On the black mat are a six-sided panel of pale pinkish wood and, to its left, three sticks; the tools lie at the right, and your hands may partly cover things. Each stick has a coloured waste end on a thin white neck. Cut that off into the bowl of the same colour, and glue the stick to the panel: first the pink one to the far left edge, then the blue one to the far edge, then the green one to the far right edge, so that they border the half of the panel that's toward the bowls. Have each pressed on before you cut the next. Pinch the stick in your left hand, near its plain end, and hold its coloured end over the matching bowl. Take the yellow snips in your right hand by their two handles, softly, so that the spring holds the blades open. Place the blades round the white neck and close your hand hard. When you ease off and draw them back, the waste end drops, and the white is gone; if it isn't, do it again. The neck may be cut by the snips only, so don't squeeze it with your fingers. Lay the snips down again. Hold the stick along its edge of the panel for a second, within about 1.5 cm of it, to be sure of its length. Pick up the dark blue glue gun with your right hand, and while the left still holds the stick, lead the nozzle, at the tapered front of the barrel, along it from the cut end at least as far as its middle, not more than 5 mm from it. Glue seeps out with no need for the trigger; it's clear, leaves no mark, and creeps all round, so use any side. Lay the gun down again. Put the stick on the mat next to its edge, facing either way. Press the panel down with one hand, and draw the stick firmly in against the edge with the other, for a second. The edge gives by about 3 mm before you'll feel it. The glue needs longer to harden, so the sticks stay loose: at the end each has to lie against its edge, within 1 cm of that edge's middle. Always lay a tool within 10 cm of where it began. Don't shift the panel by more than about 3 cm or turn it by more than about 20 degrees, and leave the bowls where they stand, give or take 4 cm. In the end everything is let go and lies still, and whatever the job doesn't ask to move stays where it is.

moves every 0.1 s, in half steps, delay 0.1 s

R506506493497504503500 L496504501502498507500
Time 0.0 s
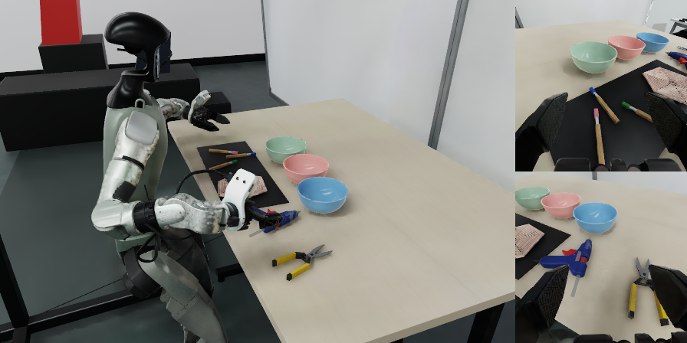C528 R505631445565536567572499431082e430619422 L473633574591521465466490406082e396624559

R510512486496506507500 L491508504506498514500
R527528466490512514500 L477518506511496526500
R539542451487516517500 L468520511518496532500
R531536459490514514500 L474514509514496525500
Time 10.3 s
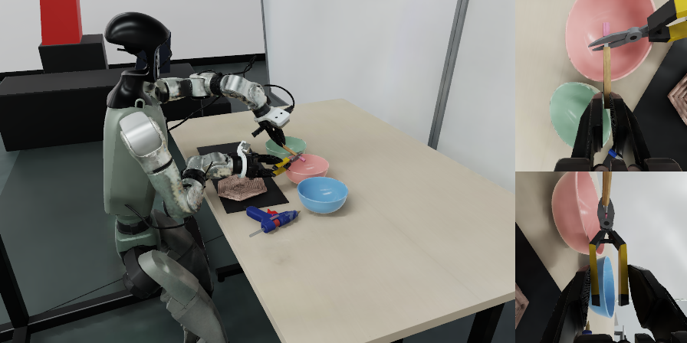C528 R516638512595517526521404483037e456636464 L518635538552586497432539438007e458593556

R501502498500502500486
R501502496500502500486
R502502494
R501502496
R501502496499502502517
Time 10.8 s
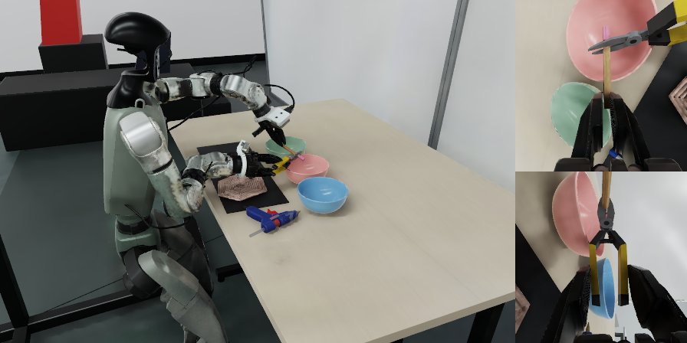C528 R516638512595516526521404482036e456636464 L519634538552585497432539438007e458593556

R501502496500500500517
R499498502500498500512
R498496508 L501498502
R498498506 L501500502
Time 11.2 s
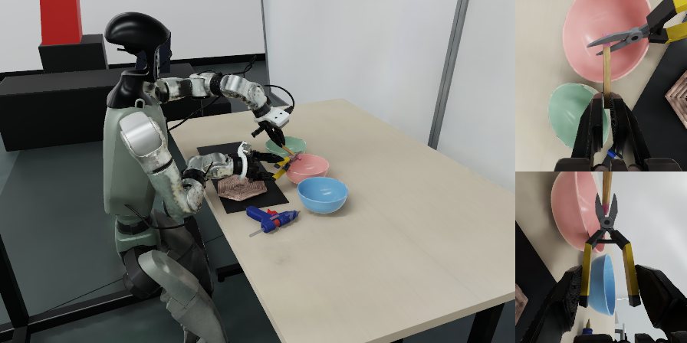C528 R517639511595517524522404483054e457636464 L518635537551586496431538439007e458593556

R498498506
R498498506
R494498498
R490498491
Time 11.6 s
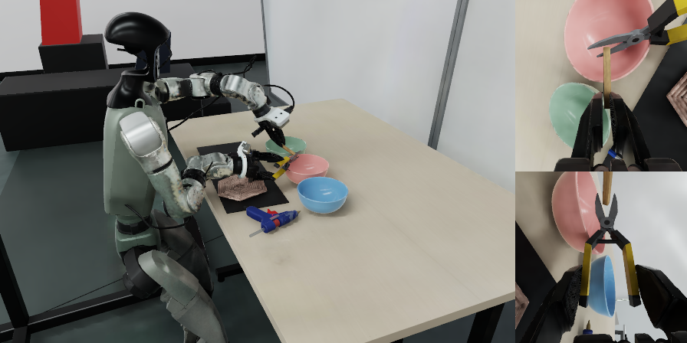C528 R516639511595517525522404482054e456636463 L518635538551586496431539439007e458593556

R485500481
R483502474
R481502478
R485502481e477508485
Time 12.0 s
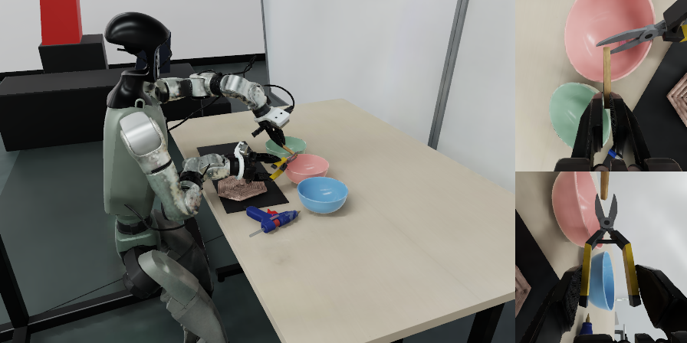C528 R514638509595516526521404482054e455637461 L518635538551586496431539438007e458593556

R486504483e475508486
R491502487
R493496490
R492502485
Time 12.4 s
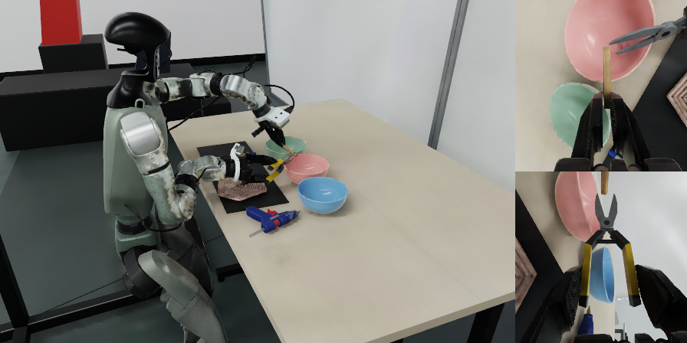C528 R512638506595516526521404482054e452638459 L518635538551586496431539438007e458593556

R492504485
R492506491
R495504494
R497506495
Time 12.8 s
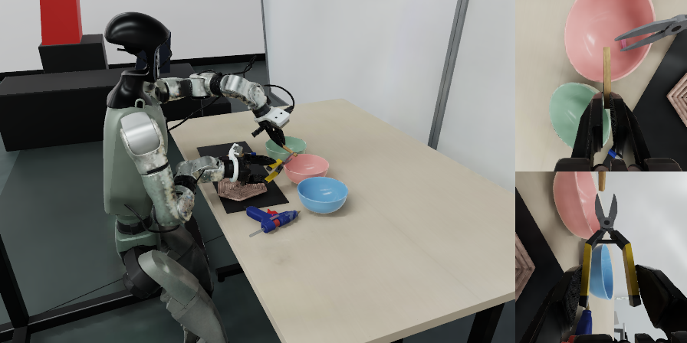C528 R511638505595516526521404482054e452638458 L518635538551586496431539438007e458593556

R499506496
R499506498
R499506498
R499506498
R499504498
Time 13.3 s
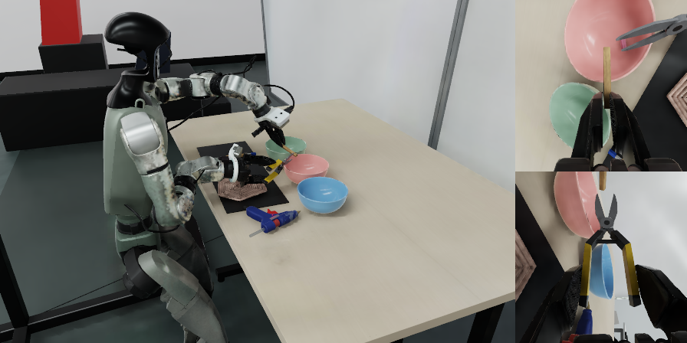C528 R511638505595516526521404482054e452638457 L518635538551586496431539438007e458593556

hold
hold
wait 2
R500500492507500498500
R501496484516498496500
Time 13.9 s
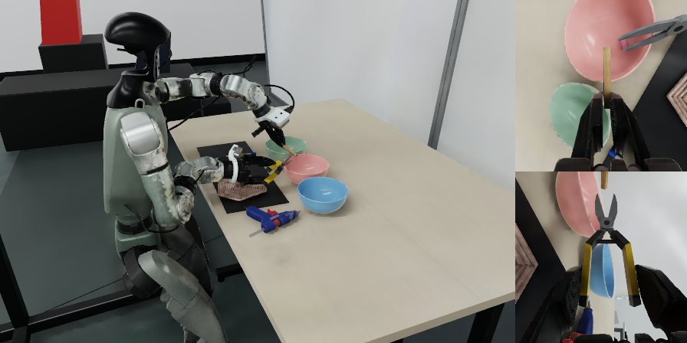C528 R511638504595517525522404482054e451638457 L518635538551586496431539438007e458593556

R502490463531496494500
R505482445542496493500
R508480436547496495500 L496498501
R510474436551496496500 L490496499
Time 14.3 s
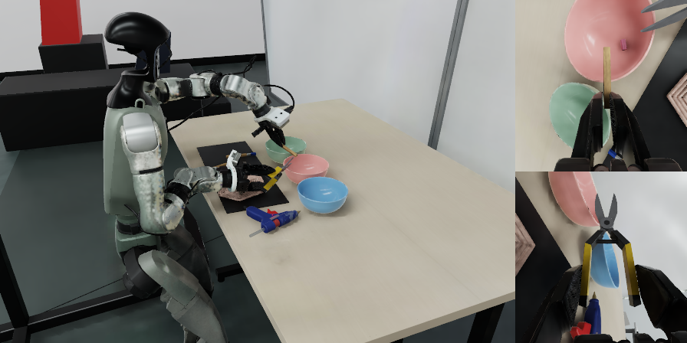C528 R510640496595513528522408469054e444638448 L518635538551586496431539439007e458593556

R513474435552496499500 L476494497497500497494
R511476432554498501500 L465494498493496494494
R514478431553500505500 L457494496487492488494
R512480429552502509500 L459492490482490484494
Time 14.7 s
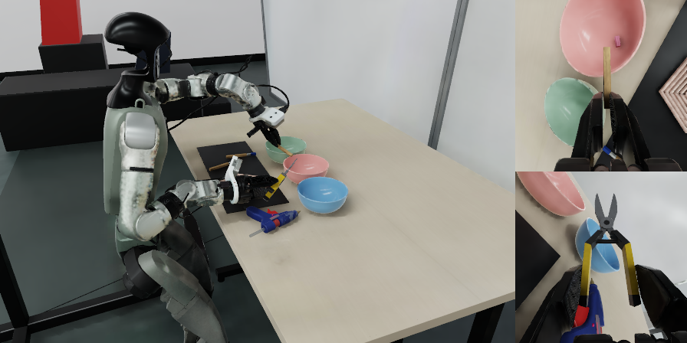C528 R511639486594508532524418449054e437635439 L515635537552585495432538437007e456594559

R515482425547502516500 L460490493478488481494
R515488421544504521500 L463486491477488479494
R514492423538502526500 L462488493479488479494
R512496422535502529500 L462490495478486481494e458544517
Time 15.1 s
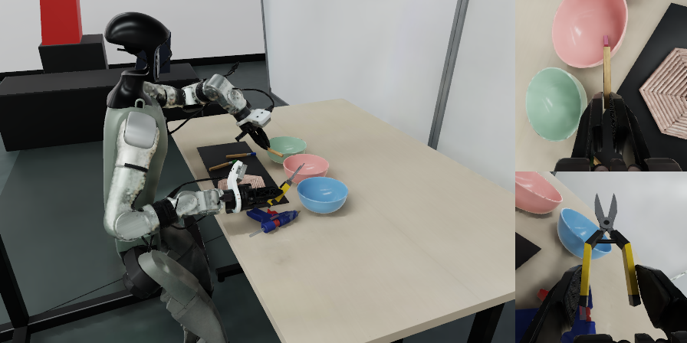C528 R513638472594509533531438428054e431630432 L506636535560579488440534427007e449605563

R512496422530502534500 L464496494478486483494e457540512
R512498422529502537500 L459502490477486487494
R513502420524502540500 L464506489476484489494
R513504420522502540500 L464508489477484493494
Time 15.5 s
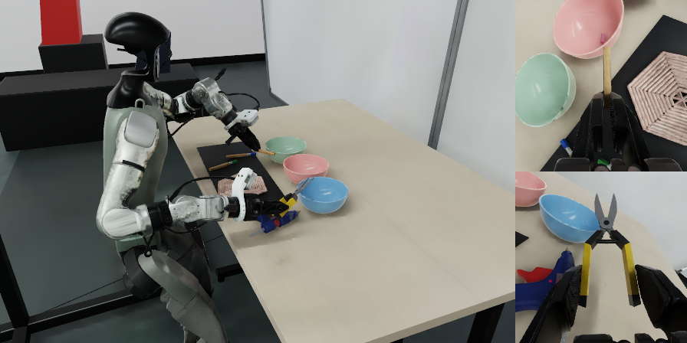C528 R515639460591523535542458419054e430626428 L500637535568572484451528417007e441614565

R511508418517504542500 L464514496480482498494e461532499
R511510418514504544500 L464518496480482503494e458518507
R511510420512502543500 L464526494481482509494
R513512420513502541500 L468530487480482513494
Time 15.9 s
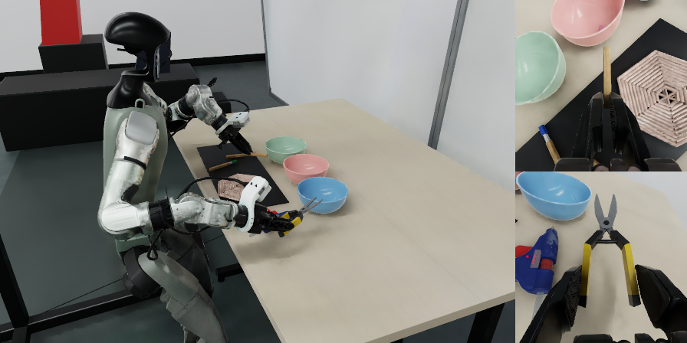C528 R516643448582543538551476417054e433620423 L494640535570569484462518409007e435621564

R512518424511502543500 L473536492484484518494
R513522427509502542500 L475542493485484523494e484492512
R511532434506502535500 L479546494489488522494e484490512
R508546444506502529500 L481554492492492521494
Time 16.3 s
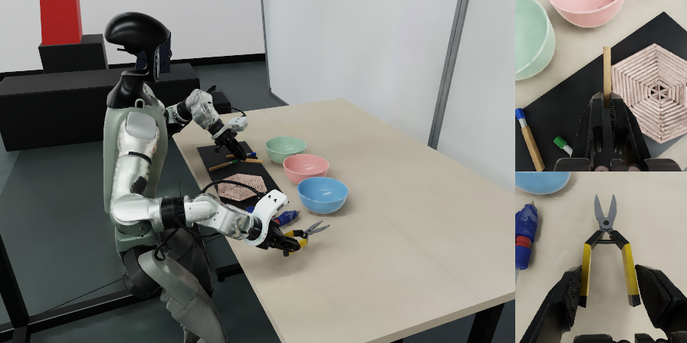C528 R518646437570559540556491417054e440615420 L491644534567573485471507405007e432623564

R505540462504502516500 L488542490494498513494
R507526475 L493534496498500506494
R506514487 L494526498
R508510494 L493526496
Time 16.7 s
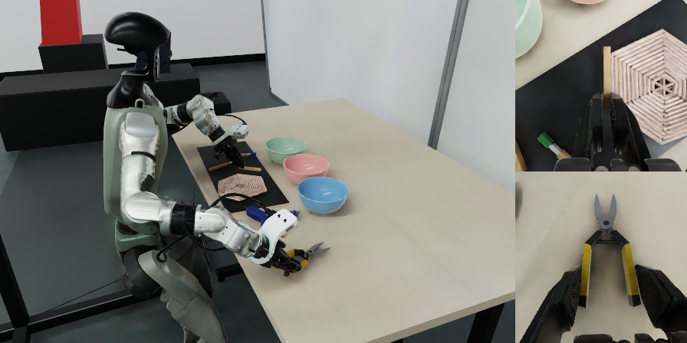C528 R518656431560568542556501417054e446614420 L489651534562577485474502403007e430623564

R508504494 L493520494e493498504
R506500495 L493518494e494496505
R504500495502504499520 L493514496
R502498492502504499520 L495508496
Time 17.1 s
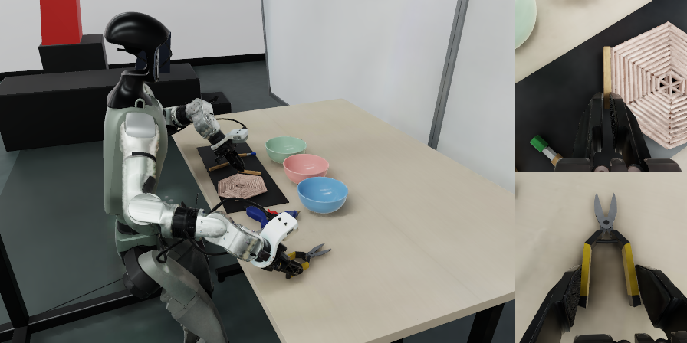C528 R519657432561567543557500418054e447616421 L489653534562577485475502403007e429623564

R502496492502504499511 L492508498
R503494490 L492508498
R503494490 L492508498
R502494492 L492508498
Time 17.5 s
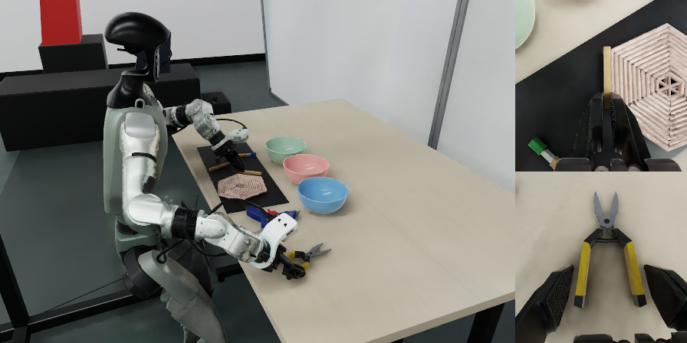C528 R518658432561567543557500418072e447616421 L490653534562577485474501403007e429623564

R502494494 L492506498
R496484499 L494502498
R489474501
R483456524500500500500
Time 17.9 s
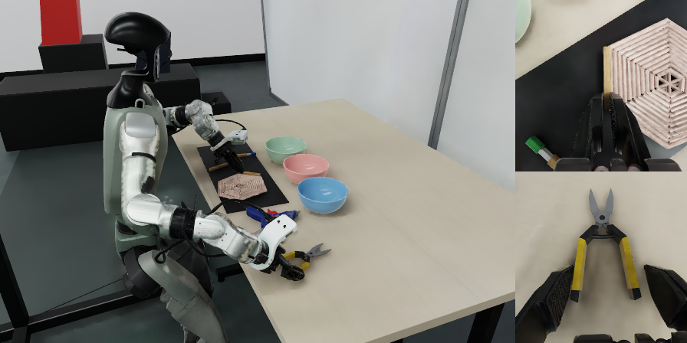C528 R517657430561567542556501417072e446615421 L489654533561577484474502404007e428623564

R480442546498500499500
R483444551
R486454563496500501500
R490464570494500505500
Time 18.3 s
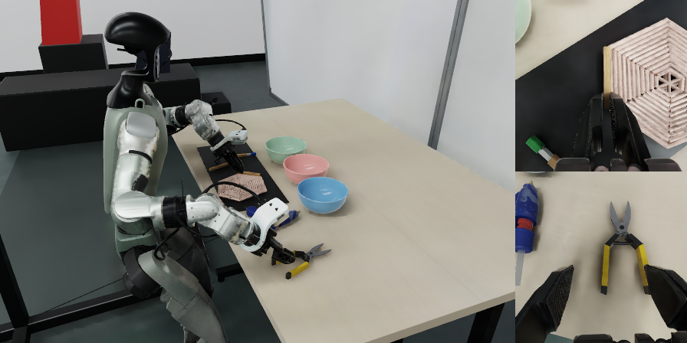C528 R513651436560569542556502417072e442613419 L489654533561577485474502404007e428623565

R491472568494500507500
R492480571493500508491e534500506
R493486573491502508491e546508513
R492494571493500510495
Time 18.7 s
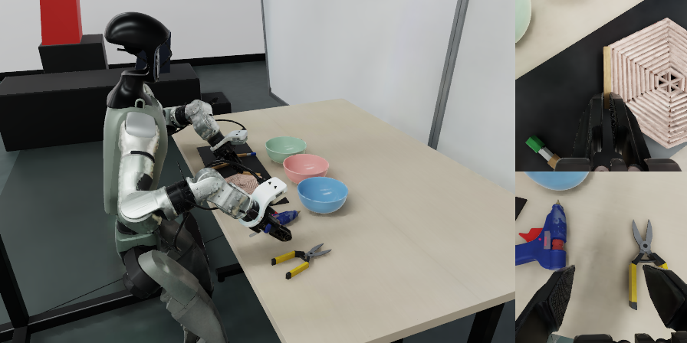C528 R512645449558572539555501417067e446614420 L489654533561577485474502404007e428623565

R493502573492500512493
R496508570492500512493
R497510568492498512500
R493512538491500510500e535504523
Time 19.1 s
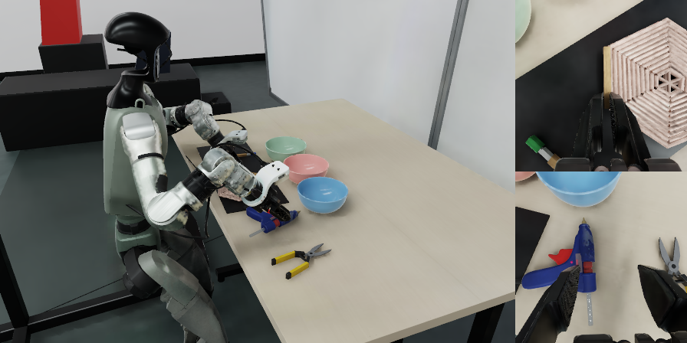C528 R513643462555575538555502417059e456617426 L489654533561577484474502404007e428623565

R498512529491500508493e529494515
R504508530494500507493
R511506541498498506500
R508508529496498505500
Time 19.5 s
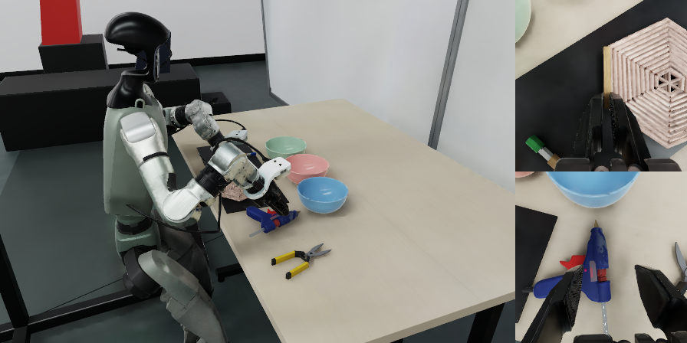C528 R513644467552578534555501416053e462618430 L489654533561577484474502404007e428623565

R506506521494500505500e520484504
R506504521e515480498
R508500521499500504500
R510502524
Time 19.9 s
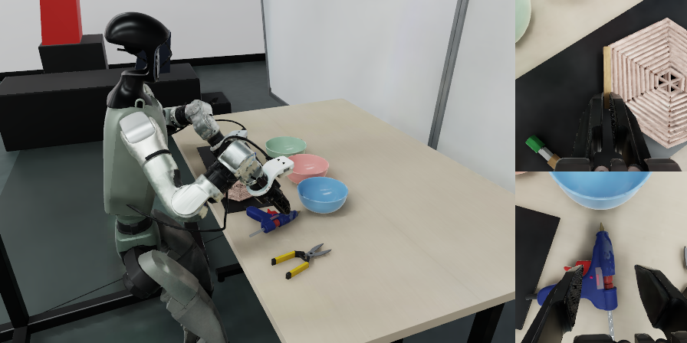C528 R514646470549581532555500416052e465617432 L489654533561577484474502404007e428623565

R513500518498500501500
R510502515e513478498
R507498510e510478493
R504498507
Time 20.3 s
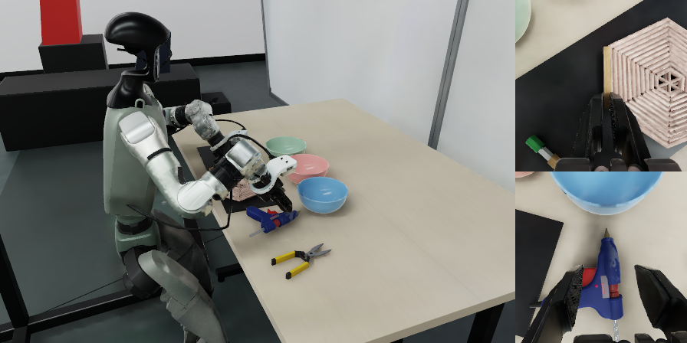C528 R516647473547583531555500416052e468616433 L489654533561577484474502404007e428623565

R502496513
R506492508
R506492508
R505494506
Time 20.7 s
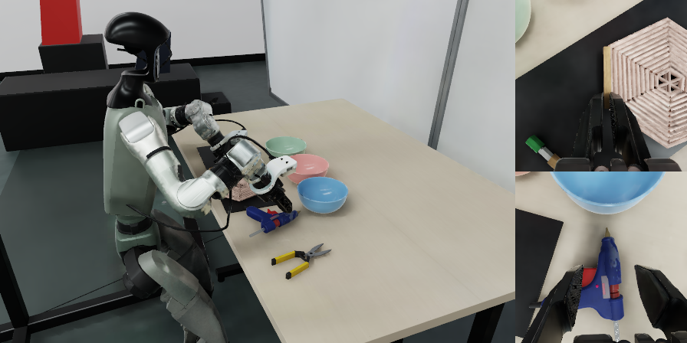C528 R516647474547583531555500417052e468614432 L489654533561577484474502404007e428623565

hold
hold
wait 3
R512516508
R525532514
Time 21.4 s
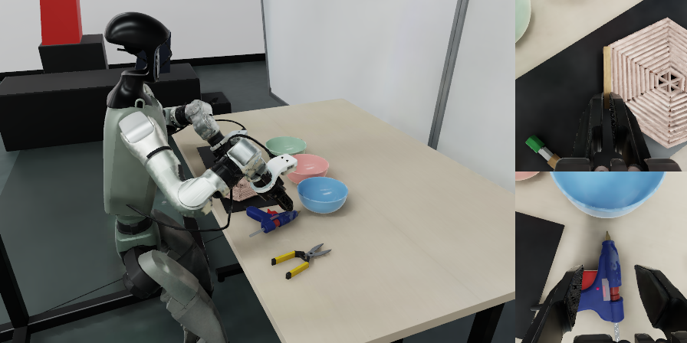C528 R516646474548582532555500417052e468614432 L489654533561577484474502404007e428623565

R531546515499502502500
R528554510
R517546505e502504507
R510534501
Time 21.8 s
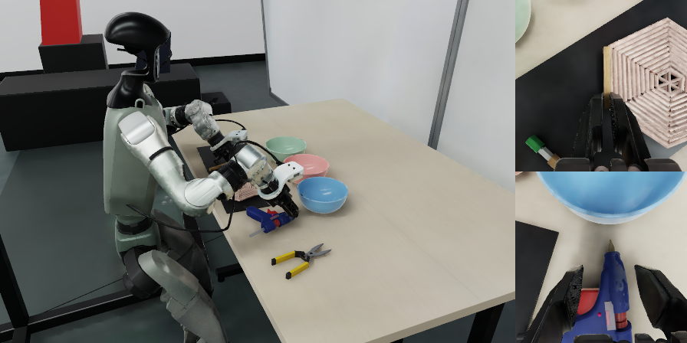C528 R520653477547583532554502416052e470616436 L489654533561577484474502404007e428623565

R504514499
R502504499
R500500500501500498460
R501500498501500498460
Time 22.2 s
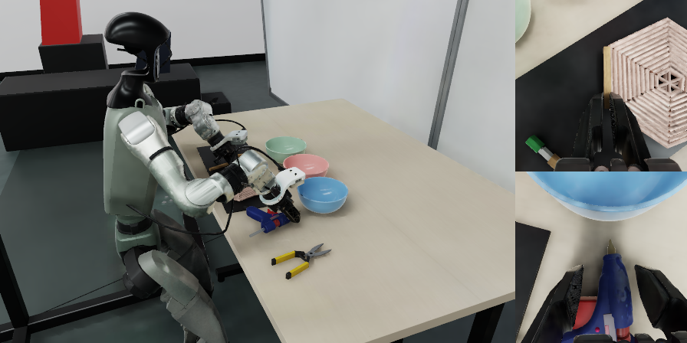C528 R521657477547583531554501416046e470616436 L489654533561577484474502404007e428623565

R501500498500500500461
R499500498500500500471
R499500498500500500471
R501500498500500500471
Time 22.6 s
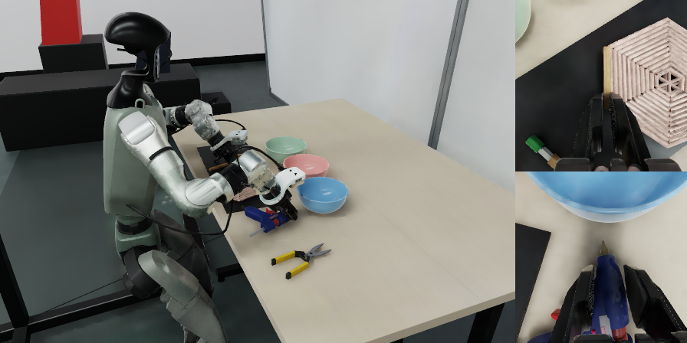C528 R521657478547582531554501416029e470616436 L489654533561577484474502404007e428623565

R498488499 L500496500
R496476501 L502490501
R483452514503496497490 L504478499498506501494
R477432531506494493490 L509466498494510498494
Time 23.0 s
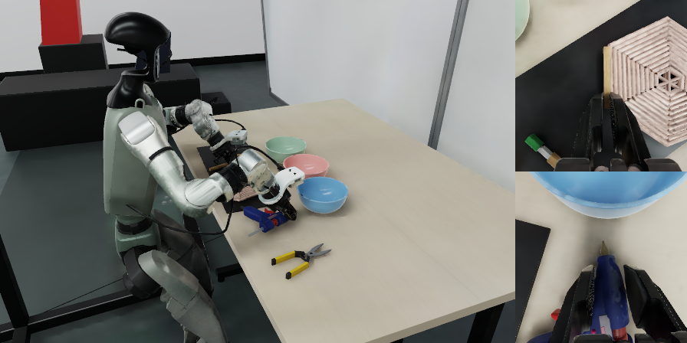C528 R520655477547583531554501416030e470616436 L488653533561578484473501404007e429623565

R475432534509492492490 L511468499494510498494
R466446546510488493490e503492497 L512470495490514499494
R459454557514486489490e497496495 L516470494486520498494
R458462559514486489490 L517472499488520497494
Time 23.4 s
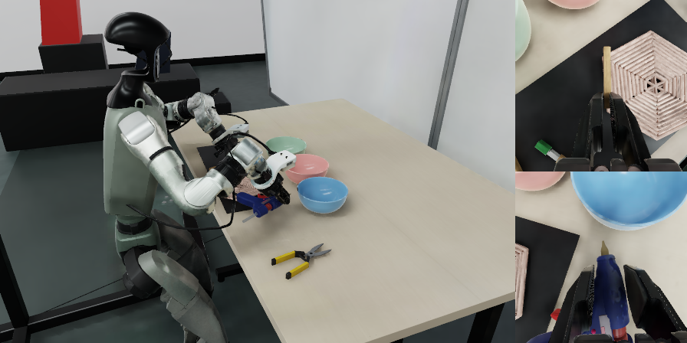C528 R516646482549580536558501419030e470616436 L490648532559577475465497407007e431619566

R454474564515484490490 L523472500489520495494
R453482570515484490490 L527472500489522495494e513466514
R456486564515484492490 L527476502491518495494e513468512
R460488567513486491490 L523480498488520497494
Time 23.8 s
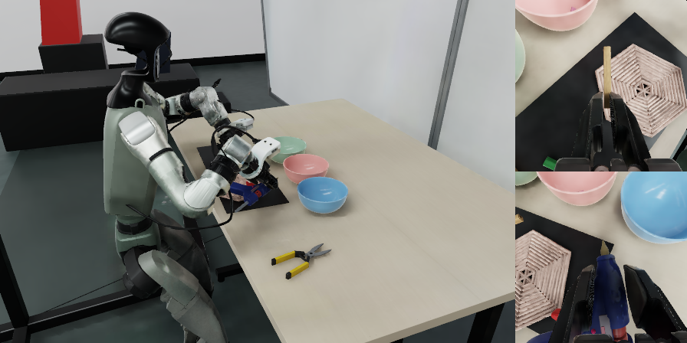C528 R509642491550574546565503424030e469617436 L492644531556574462453491412007e432616568

R465494565513486491490 L521482494487522496494
R466496567513486491490 L523482500489520495494
R482498541507492492490 L518488501493512496494
R486500535506494495490 L514492502497508497494
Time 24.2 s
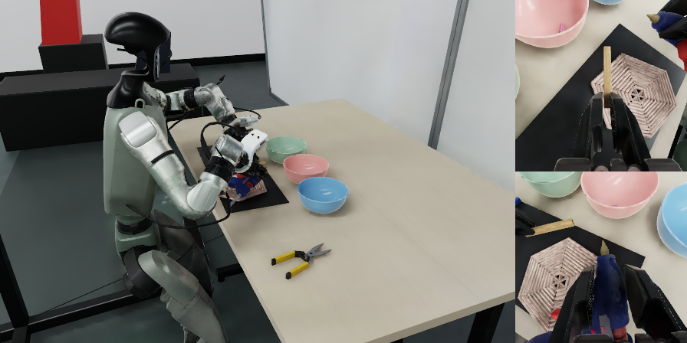C528 R502640504548567557572506431030e469622441 L495642529550570449441484421007e434611570

R490500535506496495490 L512492503497506497494
R491500539506496495490 L512490503497504495494
R494498534504496495490 L511492505499504496494
R496498528 L511490505
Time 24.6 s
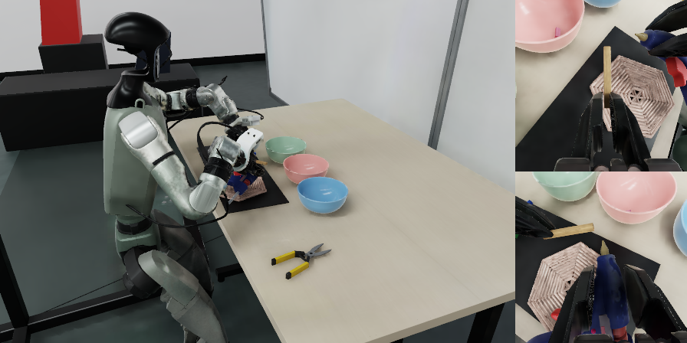C528 R500641509548564560574506433030e469624444 L495641529548568445438481424007e435611570

R495500524502498499490 L511492505499502496494
R497500516 L511492505
R500498515 L511492505
R501498519 L507494504
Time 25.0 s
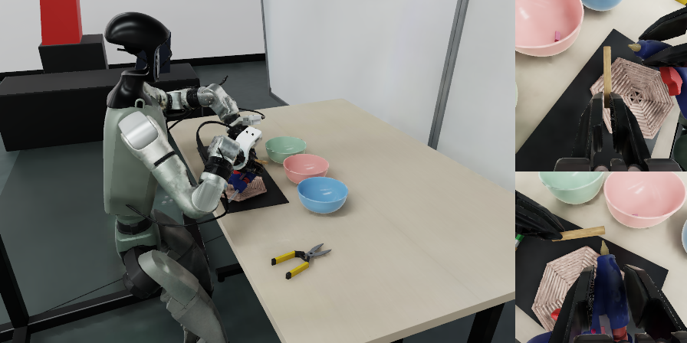C528 R500641512548564560575506434030e469625447 L496641529547567443437481425007e435610570

R502498523 L505494504
R501498517 L505494504
R501498511 L503496503
R500498508 L502498501
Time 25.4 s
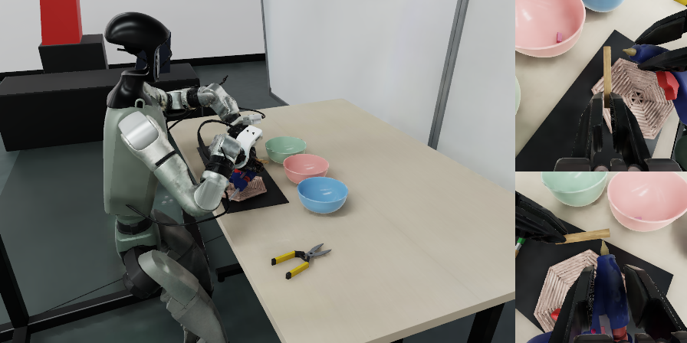C528 R500641514548563561575506434030e470625448 L497641529548567443437482425007e435610570

R500496508 L502498501
R500496506
R498496506
R499496504
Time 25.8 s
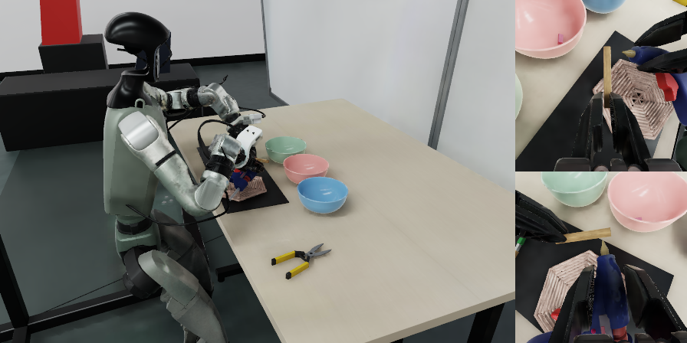C528 R500641514548563561575506434030e470625449 L497640529548567444436482425007e435610570

R499498504
hold
hold
hold
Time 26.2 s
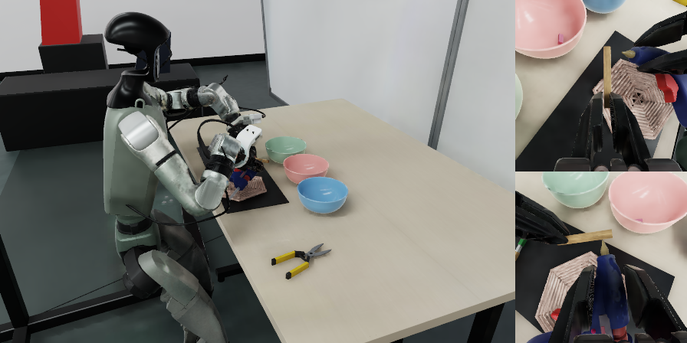C528 R500641515548563561575506434030e470625449 L497640529548567444437482425007e435610570

hold
R506502502
R510506501
R514510502
R512512503
R512508503
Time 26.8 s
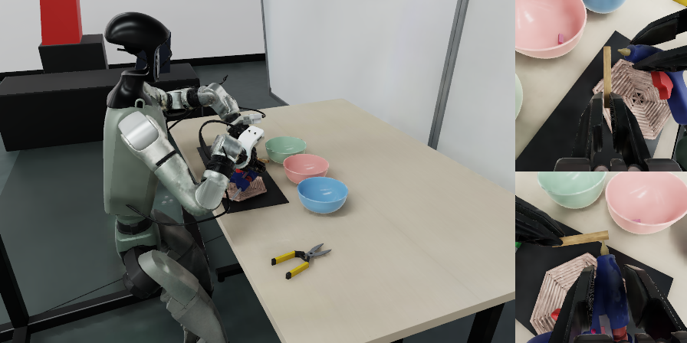C528 R502642515549563560574506434030e470625449 L497640529548567444437482425007e435610570

R508506502
R504504501
hold
R497502503
